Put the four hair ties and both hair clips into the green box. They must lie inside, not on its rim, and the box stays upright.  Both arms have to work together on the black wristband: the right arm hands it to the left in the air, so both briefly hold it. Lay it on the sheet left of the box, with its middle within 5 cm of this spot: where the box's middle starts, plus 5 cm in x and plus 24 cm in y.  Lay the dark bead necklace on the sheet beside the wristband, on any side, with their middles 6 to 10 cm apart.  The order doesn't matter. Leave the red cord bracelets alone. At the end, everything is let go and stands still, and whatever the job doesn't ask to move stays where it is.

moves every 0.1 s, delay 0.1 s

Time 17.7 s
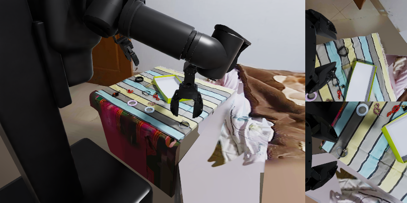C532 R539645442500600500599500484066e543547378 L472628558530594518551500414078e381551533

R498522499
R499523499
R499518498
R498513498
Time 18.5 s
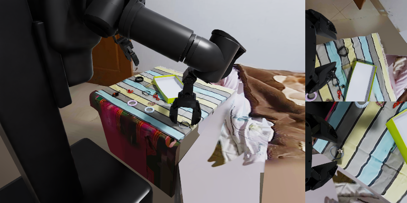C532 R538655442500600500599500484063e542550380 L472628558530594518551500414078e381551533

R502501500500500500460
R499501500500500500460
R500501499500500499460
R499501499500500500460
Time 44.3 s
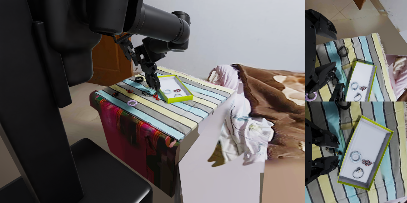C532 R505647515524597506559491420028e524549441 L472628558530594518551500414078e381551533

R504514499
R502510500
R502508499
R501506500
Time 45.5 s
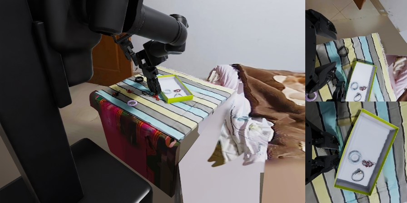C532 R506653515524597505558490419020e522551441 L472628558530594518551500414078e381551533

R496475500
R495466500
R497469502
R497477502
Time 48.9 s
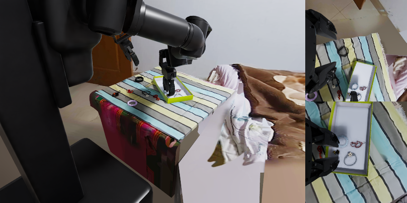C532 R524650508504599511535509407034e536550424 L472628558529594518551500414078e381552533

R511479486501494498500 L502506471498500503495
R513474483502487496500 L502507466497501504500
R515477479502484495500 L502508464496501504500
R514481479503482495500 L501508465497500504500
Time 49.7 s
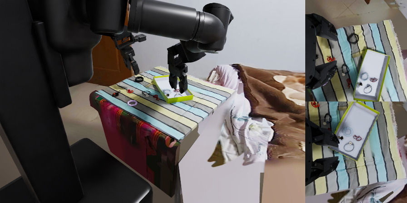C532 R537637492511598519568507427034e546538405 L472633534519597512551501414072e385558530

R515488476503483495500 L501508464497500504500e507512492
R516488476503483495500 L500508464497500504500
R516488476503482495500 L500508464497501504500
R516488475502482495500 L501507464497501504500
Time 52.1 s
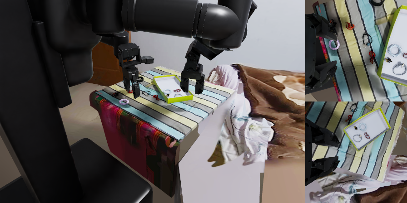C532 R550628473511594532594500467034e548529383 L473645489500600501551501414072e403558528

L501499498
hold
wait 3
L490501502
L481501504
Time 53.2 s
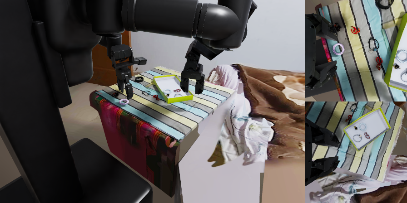C532 R550628473511594532594500467034e548529383 L463648491500600500551500414072e394558530

L497519502
L499513503
L499508500
L498505500
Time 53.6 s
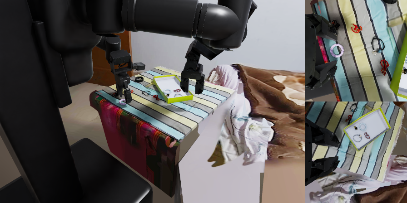C532 R550628473511594532594500467034e548529383 L462655491500600500551500414072e394559529

L499503500499500501460
L500502501500500501460
L500501501500500500460
L499501501500500500460
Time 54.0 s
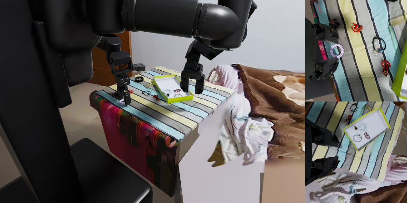C532 R550628473511594532594500467034e548529383 L461656491500600500551500414051e395559529

L499501501500500500460
L499501501500500500460
L501488502
L502474503
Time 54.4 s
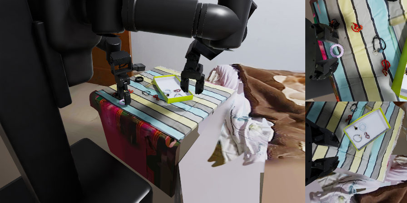C532 R550628473511594532594500467034e548529383 L461656491500600499551500414051e395559529

L508467506
L512468508
L509481506
L504493504
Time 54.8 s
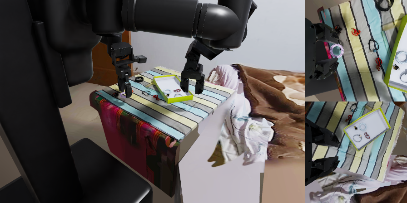C532 R550628473511594532594500467034e548529383 L464644492499600499551500414051e395555531

hold
hold
L507499507501501499490
L514498513502502498490
L522497521503503496490
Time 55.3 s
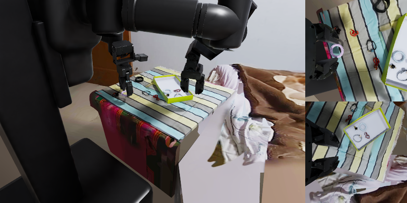C532 R550628473511594532594500467034e548529383 L466643494500600500550500413051e396554532

L526497525503504496490
L527497527504505496490
L528496526504505495490
L527496525503504495490
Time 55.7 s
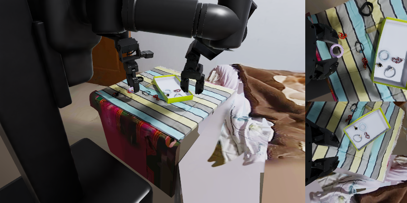C532 R550628473511594532594500467034e548529383 L475642503506600504544501410051e402551532

L527496526503504496490
L527496526504504496490
L527496526504504496490
L526497526503504496490
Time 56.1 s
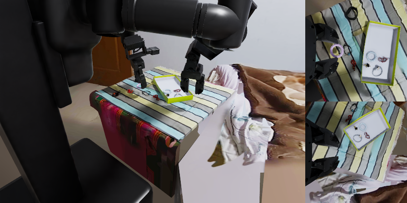C532 R550628473511594532594500467034e548529383 L486641512512599507538502408051e408548532

L526496527503504496490
L526496526504504496490
L527496526504504496490e515498495
L526497525503505496490e515498494
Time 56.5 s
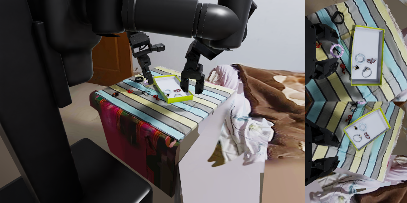C532 R550628473511594532594500467034e548529383 L497640523519598510532504405051e414544530

L526497524503504495490
L525497525504504496490
L525498526503504496490
L524504526503504496490
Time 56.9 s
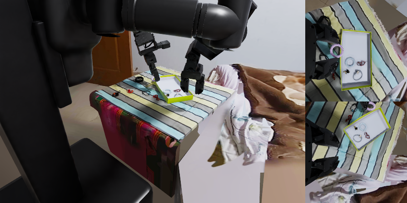C532 R550628473511594532594500467034e548529383 L507639532526596512526505404051e421543528

L522508525504504497490
L513507515503502498490
L508511510502501499490
L506516509501502499490
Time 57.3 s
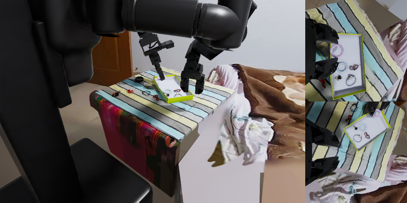C532 R550628473511594532594500467034e548529383 L515641539531594514522508403051e427542525

L504518507
L502514505501501499490
L501512503e501511495
L500511501
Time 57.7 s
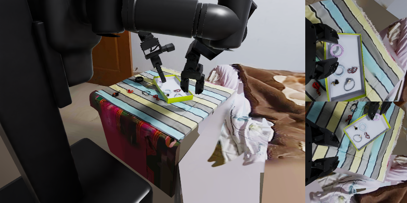C532 R550628473511594532594500467034e548529383 L517646542533593515519509402051e429544522

L499510499
L500508499
L500508501
L499508501
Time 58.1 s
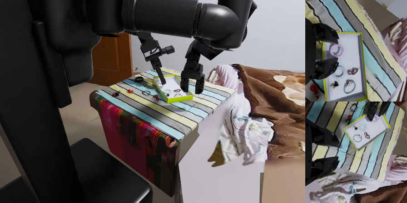C532 R550628473511594532594500467034e548529383 L517650542533593514520508402051e430547521

L499507500501500501515
L499506501501500501515
L500504500500500500513
L499503501500500500507
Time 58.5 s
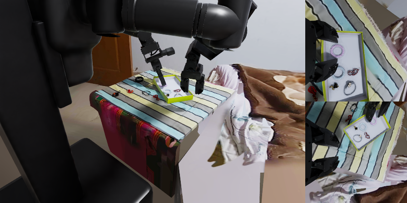C532 R550628473511594532594500467034e548529383 L517651542532593515519509402061e431547519

L498502501
L498502501
L498502501
L499502501
L499501501
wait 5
L497494498
L496486497
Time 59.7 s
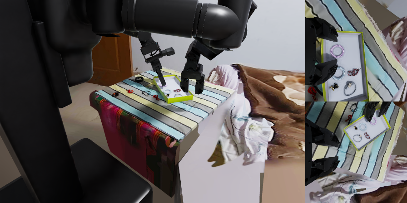C532 R550628473511594532594500467034e548529383 L517652542532593515519509402065e430547520

L493478493500505502494
L491472490500510504494
L488476486500514506496
L486482485500516507500
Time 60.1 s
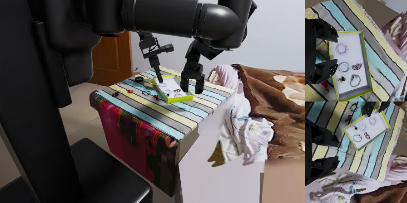C532 R550628473511594532594500467034e548529383 L513644538529595512509509401061e427543524

L482489484500517508500
L481492484501516508500
L480496484501516508500e500493502
L480498482500516508500e500495501
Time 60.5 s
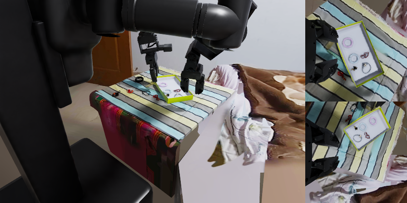C532 R550628473511594532594500467034e548529383 L506640530520598505485508402060e428536526

L481500482500516508500
L482502482500516508500
L489501490501510504500
L491502493501508503500
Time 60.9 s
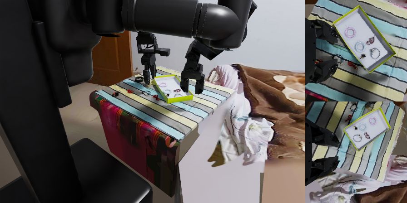C532 R550628473511594532594500467034e548529383 L499640523511599501464505407060e428534526

L490504493501509504500
L490504491500509504500
L493503492500507503500e501504498
L495502496501505503500e500506498
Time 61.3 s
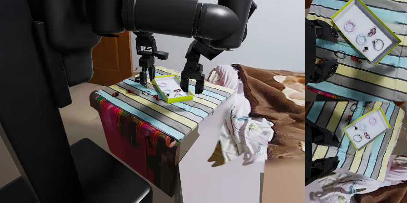C532 R550628473511594532594500467034e548529383 L494642519505600501452503412060e429533526

L496504493500504502500
L496504494499504502500
L496504495499504502500
L496503496500504502500
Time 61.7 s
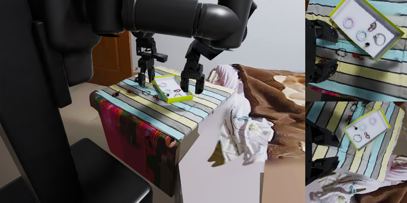C532 R550628473511594532594500467034e548529383 L492644517502600500447501415060e430534525

L497502496500504502500
L499501498
Le498504500
Le498504501
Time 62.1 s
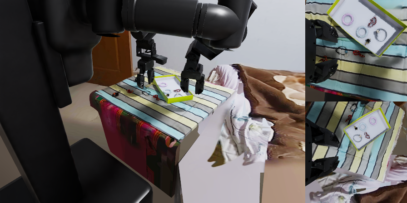C532 R550628473511594532594500467034e548529383 L491644516500600500443500417060e430534524

hold
hold
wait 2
L499508499
L499517499
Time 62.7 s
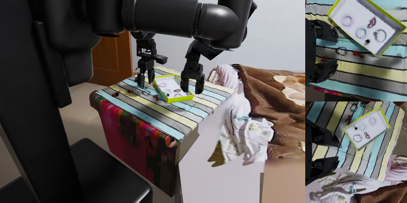C532 R550628473511594532594500467034e548529383 L491645516500600500443500417060e430535524

L500522499
L500523499
L500518500e498517495
L499513500e497515497
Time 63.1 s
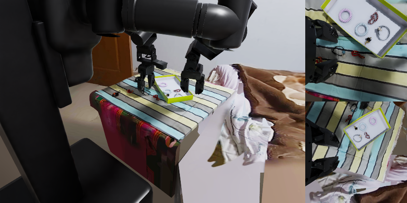C532 R550628473511594532594500467034e548529383 L491652516500600500443500418060e431540522

L500508499
L500504500
L501501501500500499460
L501501500500500499460
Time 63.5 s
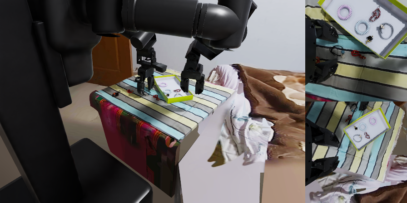C532 R550628473511594532594500467034e548529383 L491655516499600500444500417057e430543522

L501500501501500500460
L501500500501500500462
L501500500500500500462
L500500500500500500461
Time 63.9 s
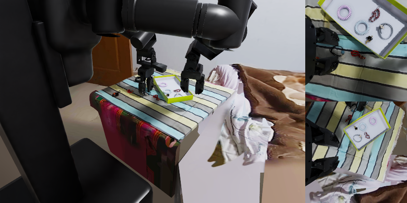C532 R550628473511594532594500467034e548529383 L491655516500600500444500417040e430543522

L501494501
L501487501
L502474501
L502464502
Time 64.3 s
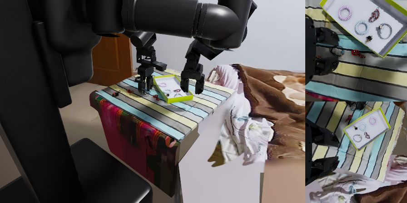C532 R550628473511594532594500467034e548529383 L491652515499600500444499417040e430542522

L503468503e494488508
L503476502e495493506
L502489499
L502496500
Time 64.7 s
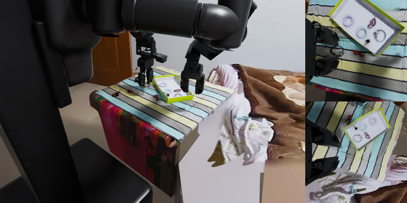C532 R550628473511594532594500467034e548529383 L491642516500600500444500417040e428537525

hold
hold
hold
L509499505501497496490
L516498509501494493490
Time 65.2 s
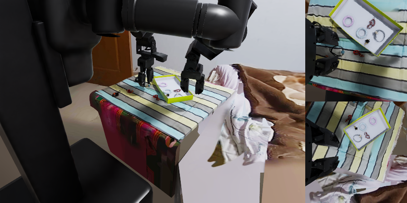C532 R550628473511594532594500467034e548529383 L492641516501600501444501417040e428537525

L523498512500490490490
L528497514500488488490
L530497514500487487490
L530497514501487487490
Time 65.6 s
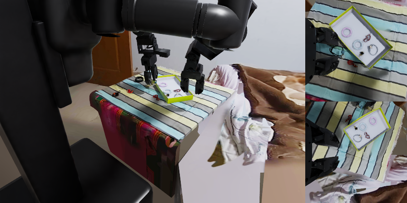C532 R550628473511594532594500467034e548529383 L502639522516599504457511410040e425541526

L529498513501487487490
L529498513500487487490
L529500514500487487490
L530501515500487487490
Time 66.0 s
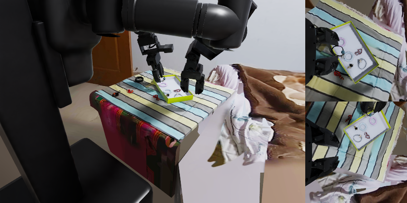C532 R550628473511594532594500467034e548529383 L515638529533594511477519405040e423548524

L529506513500488487490
L527510511500488487490
L515509506500493493490
L510511504500495495490
